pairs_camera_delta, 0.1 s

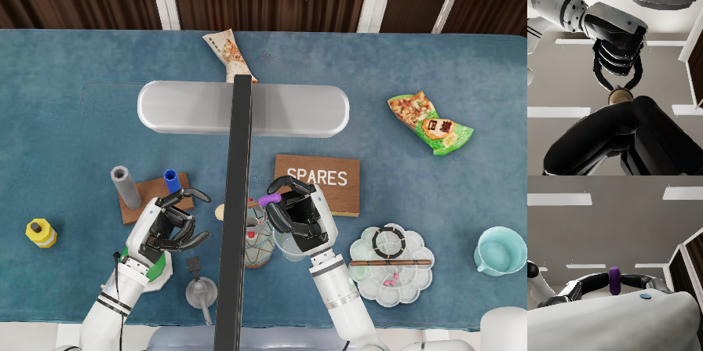R 9 34 918, -62 -32 -71, -2 -91 42, 13, tips 2 103 113, -13 117 145, -18 70 92, -34 75 80, -51 77 69. L -93 68 975, 87 -22 -44, -1 -91 42, 50, tips 0 91 126, 16 135 147, 20 69 88, 37 74 78, 53 77 69. Camera 1209, 0 -42 -91

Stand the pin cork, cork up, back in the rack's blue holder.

R: position x=+2 y=+1 z=-2 rotation rx=+0.1 ry=-2.6 rz=+1.2 grip=-13 thumb thumb_x=+0 thumb_y=+0 thumb_z=+0 | L: position x=+0 y=+0 z=+0 grip=-1 thumb thumb_x=+0 thumb_y=+1 thumb_z=-1 index index_x=+0 index_y=-1 index_z=+0
